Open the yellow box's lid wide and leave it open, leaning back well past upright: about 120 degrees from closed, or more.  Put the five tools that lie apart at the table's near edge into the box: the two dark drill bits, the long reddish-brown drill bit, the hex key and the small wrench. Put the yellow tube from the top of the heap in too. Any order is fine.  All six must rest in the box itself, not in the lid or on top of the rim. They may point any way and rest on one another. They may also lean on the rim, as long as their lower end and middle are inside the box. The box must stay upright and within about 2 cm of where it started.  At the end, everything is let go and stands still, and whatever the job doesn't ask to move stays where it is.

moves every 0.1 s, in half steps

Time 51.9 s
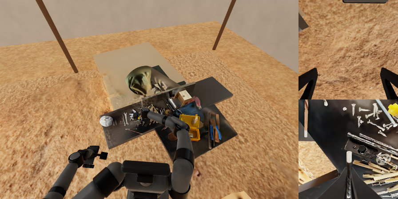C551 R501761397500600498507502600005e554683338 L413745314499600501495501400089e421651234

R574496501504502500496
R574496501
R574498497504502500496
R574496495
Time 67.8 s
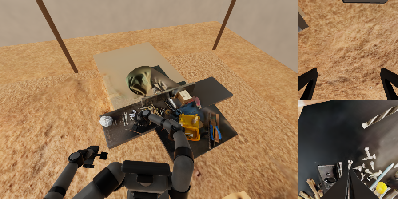C551 R488775400505599509412500548002e548691339 L413745314499600501495501400089e421651234

R494506498500500502509
R492502501500498502509
R492500501500498502507
R494500500
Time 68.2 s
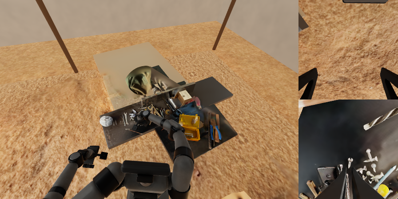C551 R488776400506599509412501548008e548691339 L413745314499600501495501400089e421651234

R494500500
R494500500
hold
hold
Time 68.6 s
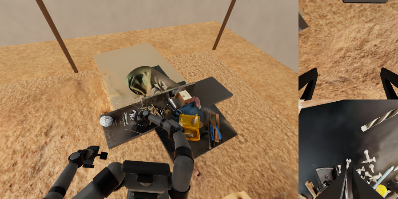C551 R487776400505599509412500548008e548692339 L413745314499600501495501400089e421651234

hold
hold
R500484500
R500466500
R498452494500512500500
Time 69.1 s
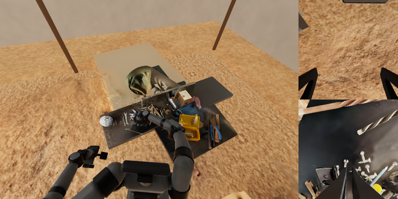C551 R486773399503600509413498548008e549691339 L413745314499600501495501400089e421651234

R503446492500524498500
R501462486498530500500
R501480482498534500500
R501492480496538500516
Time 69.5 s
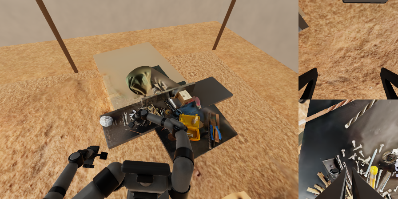C551 R484764398503599509426496567012e551687339 L413745314499600501495501400089e421651234

R496496476496536500516
R494496476496536500509
R492498472494536500500
R488498473496536502500
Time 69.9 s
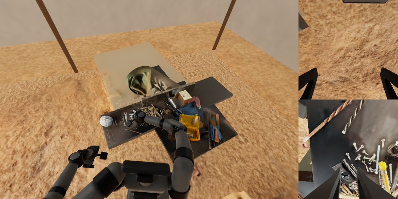C551 R484763395504600507447496585023e550688339 L413745314499600501495501400089e421651234

R486498471496536502500
R486498471496534502500
R488498475496534502500
R486498473496536504500
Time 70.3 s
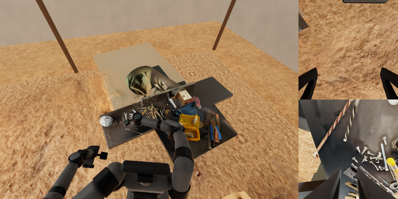C551 R482762391504600505471496596023e547690339 L413745314499600501495501400089e421651234

R486498473496536504500
R484496475496536504500
R484494477496536504500
R482492477496536504500
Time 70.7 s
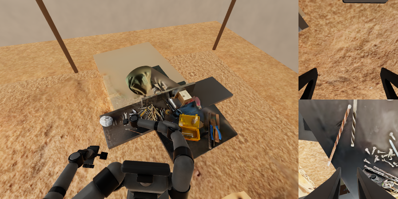C551 R480762386503600502497498600023e543692339 L413745314499600501495501400089e421651234

R483492479498536504500
R483496479498534504500
R489500483496530504500
R493502484496522502500
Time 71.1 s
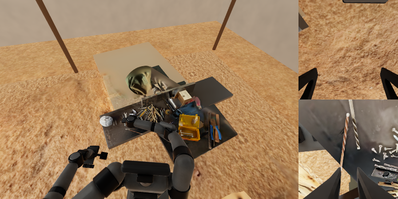C551 R477761383501600502520498598023e539695339 L413745314499600501495501400089e421651234

R495504490498514502500
R495508492498510502500
R498510496498510502500
R500510496498510500500
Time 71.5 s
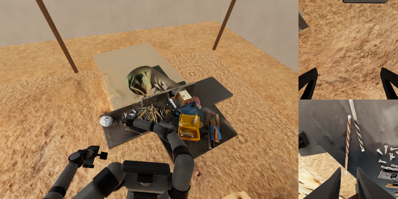C551 R476763381500600500527500596023e538696339 L413745314499600501495501400089e421651234

R498506498500508500500
hold
hold
hold
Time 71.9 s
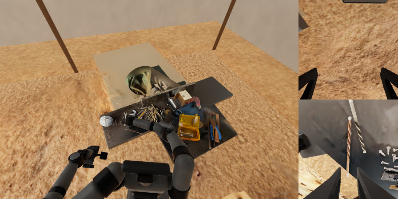C551 R476764381500600501529499596023e537695339 L413745314499600501495501400089e421651234

hold
R500520498498504500500
R500544498498506500500
R498558496
R498562496
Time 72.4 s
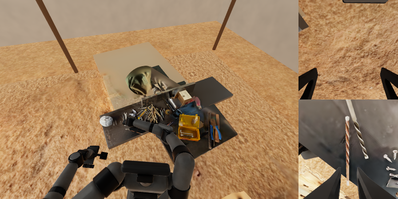C551 R476772381500600500532500595024e535700337 L413745314499600501495501400089e421651234

R496542498
R496526498
R496516500
R498514500
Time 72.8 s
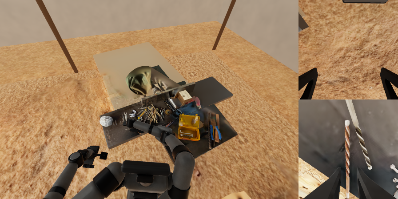C551 R476777381500600499532501595024e534703337 L413745314499600501495501400089e421651234

R498510498502500500477
R500508500500500500477e498496502
R500508496498500500491e500494502
R502506498
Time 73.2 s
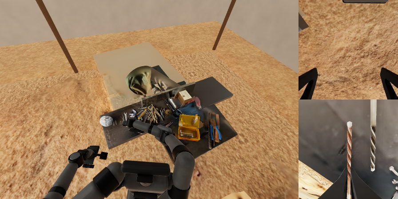C551 R475777381500600500533500595004e534703337 L413745314499600501495501400089e421651234

R502504498
R502506498
R500494498
R502480498
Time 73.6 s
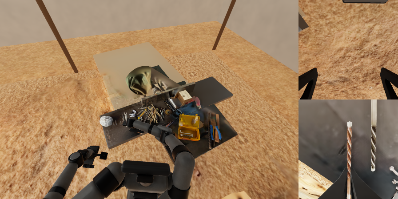C551 R475777381500600500533500595004e534702337 L413745314499600501495501400089e421651234

R502452498
R502430502
R498426502
R500434502
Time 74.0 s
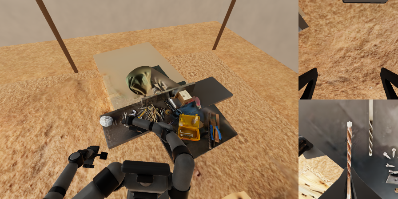C551 R475765380499600498532502595004e535696339 L413745314499600501495501400089e421651234

R504460506
R505484508
R504498504
R504500500
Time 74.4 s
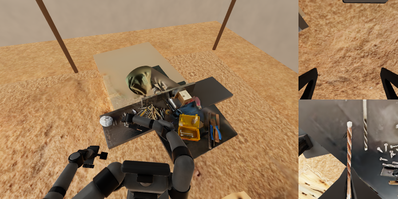C551 R475761381500600500532500595004e536691339 L413745314499600501495501400089e421651234

hold
hold
hold
hold
R517500509
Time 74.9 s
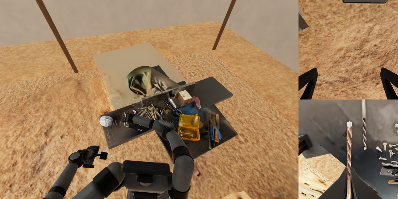C551 R476761381500600500532500595004e537691339 L413745314499600501495501400089e421651234

R531500518
R552502527500498500497
R560498530
R566498532500496500497
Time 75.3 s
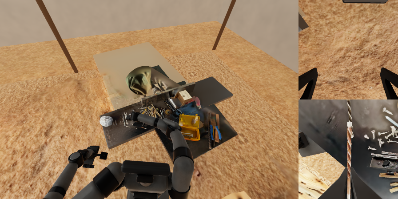C551 R486761387500600501531499595004e543688340 L413745314499600501495501400089e421651234

R568498532e540456497
R568500526498496500497e538456496
R572494533
R576494529502498498497
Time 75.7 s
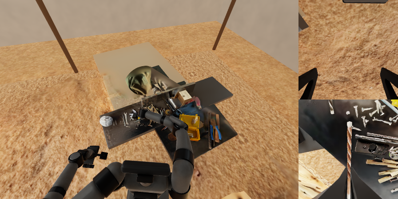C551 R499761392499600500529500596004e552681339 L413745314499600501495501400089e421651234

R573498519500496498497
R571498513
R573498511500496500497
R575498507
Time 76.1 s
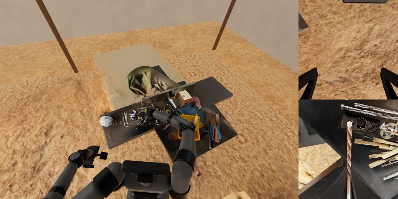C551 R513761394499600500526500596004e561677336 L413745314499600501495501400089e421651234

R578500503498496498497
R576498499
R574496495500496498497
R574496491
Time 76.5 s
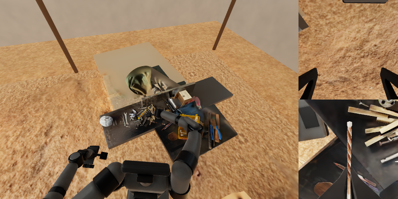C551 R527761394499600500524500597004e570674332 L413745314499600501495501400089e421651234

R575498489500496500497
R575498485
R575498481
R573498479498498498497
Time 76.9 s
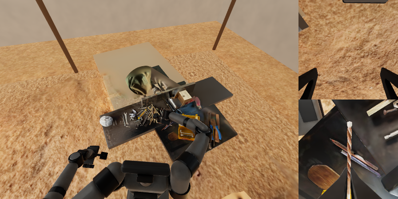C551 R541761391499600501522500598004e579670325 L413745314499600501495501400089e421651234

R571498477498496498497
R573498477
R573498477500496500497
R573498477
